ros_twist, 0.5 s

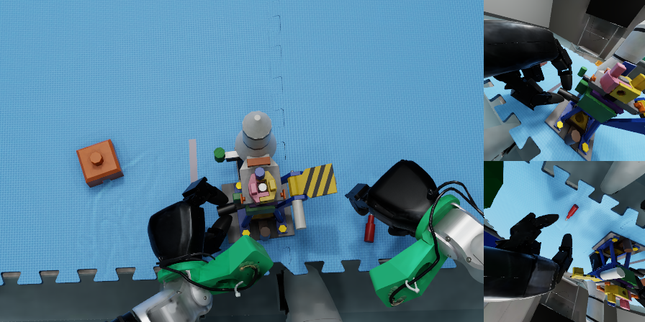R 267 -184 86, 1 2 -100, 60 80 2, 35, tips -3 61 135, -5 105 133, -43 38 56. L 298 41 71, 40 -48 -78, -92 -16 -37, 15, tips 11 -76 131, 10 -94 131, -37 -38 67. Camera 79 29 1040, 29 -2 -96, -7 -100 0

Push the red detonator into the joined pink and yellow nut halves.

right_twist: {linear: {x: -0.002, y: 0.009, z: -0.044}, angular: {x: -0.01, y: 0.04, z: -0.06}}
right_gripper: {position: 0.032}
right_thumb: {thumb_x: 0.000, thumb_y: 0.000, thumb_z: 0.000}
right_index: {index_x: 0.000, index_y: 0.000, index_z: 0.000}
right_middle: {middle_x: 0.000, middle_y: 0.000, middle_z: 0.000}
left_twist: {linear: {x: 0.000, y: 0.000, z: 0.000}, angular: {x: 0.00, y: 0.00, z: 0.00}}
left_gripper: {position: 0.000}
left_thumb: {thumb_x: 0.000, thumb_y: 0.000, thumb_z: 0.000}
left_index: {index_x: 0.000, index_y: 0.000, index_z: 0.000}
left_middle: {middle_x: 0.000, middle_y: 0.000, middle_z: 0.000}
